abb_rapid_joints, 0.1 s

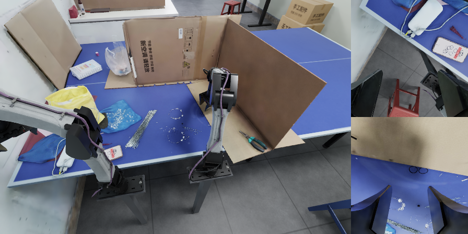R joints -16 118 92 -57 0 58, 394 -296 63, 12 -3 -99, -96 -27 -11, 56. L joints 79 89 116 -92 23 39, 97 476 330, 45 31 -84, 57 -82 1, 87. Camera -306 14 793, 66 -12 -75, -18 -98 0
T_ROB_R: MoveAbsJ [-16.5,117.8,91.5,-56.5,-0.3,57.9], vmax, fine, tool0;
T_ROB_R: g_MoveTo 56.1;
T_ROB_L: MoveAbsJ [79.4,88.6,115.9,-92.5,22.8,39.2], vmax, fine, tool0;
T_ROB_L: g_MoveTo 87.0;

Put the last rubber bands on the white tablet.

T_ROB_R: MoveAbsJ [-16.6,120.7,91.4,-56.6,-0.6,59.2], vmax, fine, tool0;
T_ROB_R: g_MoveTo 56.3;
